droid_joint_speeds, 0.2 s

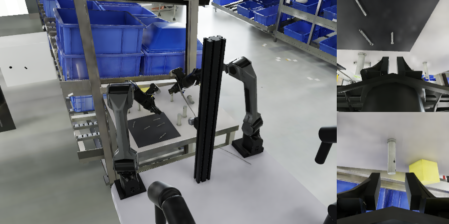R joints 26 103 -67 -22 11 28, 450 -102 82, 69 23 -69, -32 95 0, 36. L joints -21 105 -69 -46 49 92, 331 44 57, 7 -64 -76, 100 10 1, 15. Camera -811 448 870, 77 -31 -56, -38 -93 0

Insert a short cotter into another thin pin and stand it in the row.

[0.02, 0.29, -0.02, -1.17, -0.20, 1.20, 0.57, 0.01, 0.09, 0.11, -0.14, -0.13, 0.20, 0.81]
